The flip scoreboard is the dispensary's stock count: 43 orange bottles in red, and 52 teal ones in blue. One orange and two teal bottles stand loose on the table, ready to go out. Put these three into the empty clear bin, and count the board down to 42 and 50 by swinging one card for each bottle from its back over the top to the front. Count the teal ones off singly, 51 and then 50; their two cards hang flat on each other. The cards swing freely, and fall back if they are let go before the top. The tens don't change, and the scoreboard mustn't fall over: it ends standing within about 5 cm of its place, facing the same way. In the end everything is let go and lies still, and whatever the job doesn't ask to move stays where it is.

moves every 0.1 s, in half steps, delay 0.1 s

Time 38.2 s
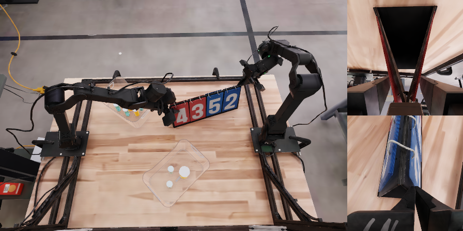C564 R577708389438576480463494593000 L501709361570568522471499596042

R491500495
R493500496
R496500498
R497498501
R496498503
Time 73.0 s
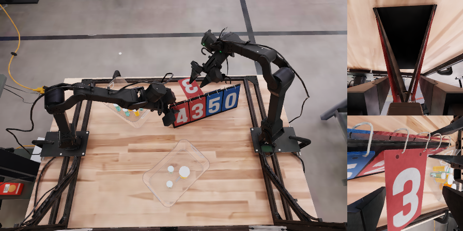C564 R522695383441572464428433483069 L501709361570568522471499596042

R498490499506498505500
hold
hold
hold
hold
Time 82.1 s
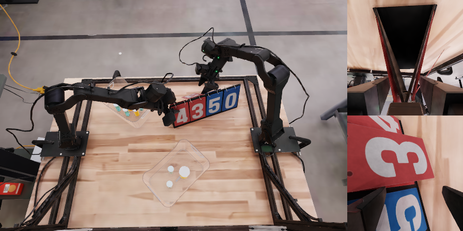C564 R532712387457584466492534594068 L501709361570568522471499596042

R498502504
R497502505
R496502507
R498502508
R498502508499500502500
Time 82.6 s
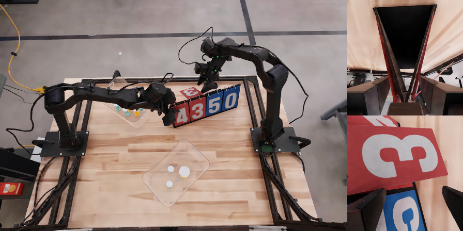C564 R531712388457583466491534594068 L501709361570568522471499596042

R497502510
R498500508501500503500
R498498508
R498500504
hold
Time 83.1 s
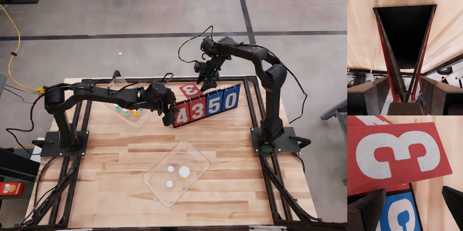C564 R530712390455583466491534594068 L501709361570568522471499596042

hold
hold
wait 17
R500496500500502504500
R498490499501502507500
R496486498504502511500
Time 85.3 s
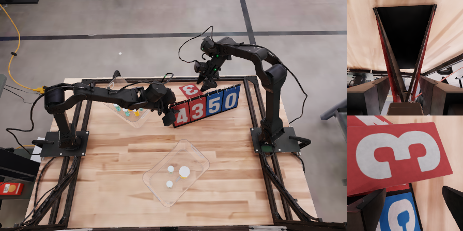C564 R530712390454582466491534594068 L501709361570568522471499596042

R496482498504504513500
R496480498504506518500
R494478499505506521500
R494478499508504524500
R494476499509504527500
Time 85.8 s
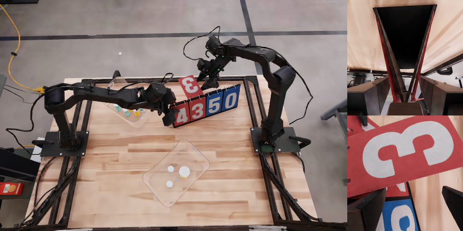C564 R529708390442576472490528596068 L501709361570568522471499596042

R492472498511504532500
R492472498511504535500
R491466500514504534500
R491462500515504532500
R495452497518502531500
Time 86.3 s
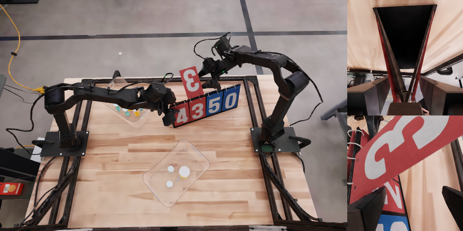C564 R527701390422560482488514598068 L501709361570568522471499596042

R496444494519500530500
R505440482519498521500
R509440469519494512500
R515454454518490505500
R516468443515488501500
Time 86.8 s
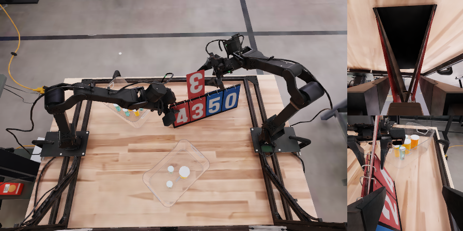C564 R528687385412547489485497599068 L501708361570568522471499596042

R517486444515488501500
R516498446515486501500
R519508458515488501500
R523514469513492500500
R533502492508496502500
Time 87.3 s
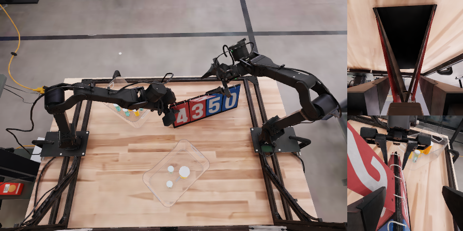C564 R532685373413547485475483595068 L501708361570568522471499596042

R545488509
R542484515
R535486511
R519490507
R505496503
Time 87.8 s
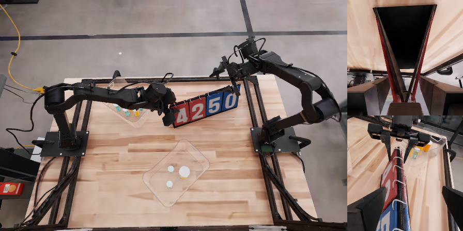C564 R541683374413547486474480595068 L501708361570568522471499596042

hold
hold
hold
hold
L500498500500500500538
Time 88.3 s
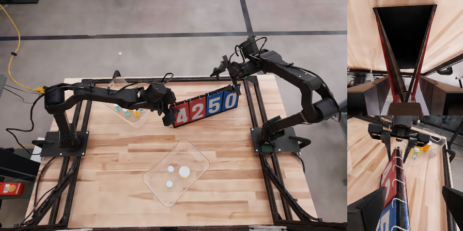C564 R541682375413547486474480594068 L501708361570568522471499596042

L498500499499500502538
L500502500500500500534
L500498500500500500513
hold
hold
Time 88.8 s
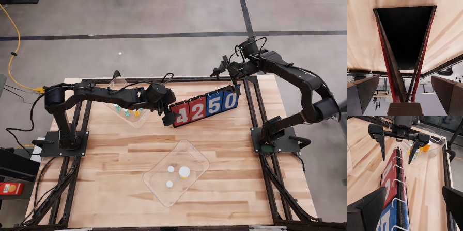C564 R541682375413547486474480594068 L501709361570568522471499596079

hold
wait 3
L485478495
L468458488
L448436483
L439424478
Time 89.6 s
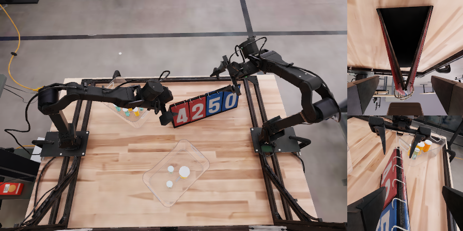C564 R541682375413547486474480594068 L497703359570568522471499596079

L438420477
L441420479
L456440485
L469458491
L485480495
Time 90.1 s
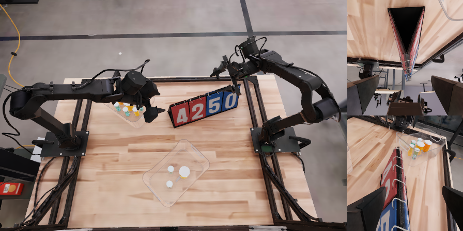C564 R541682375413547486474480594068 L484685354570568521472499596079

L496492498
hold
hold
hold
hold
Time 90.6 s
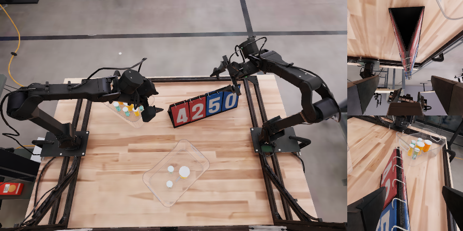C564 R541682375413547486474480594068 L483683354570568521472499596079

hold
hold
hold
hold
hold
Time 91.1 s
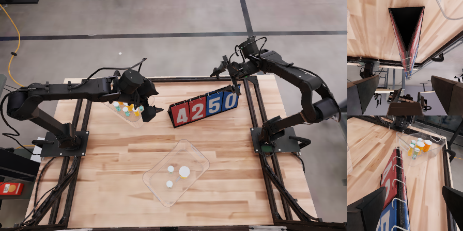C564 R541682375413547486474480594068 L483683354570568521471499596079

hold
hold
hold
hold
hold
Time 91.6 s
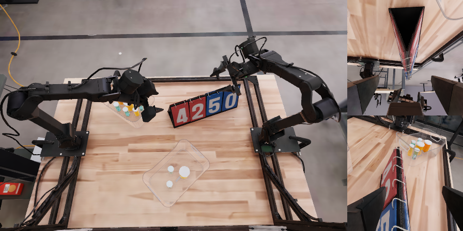C564 R541682375413547486474480594068 L483683354570568521471499596079

done
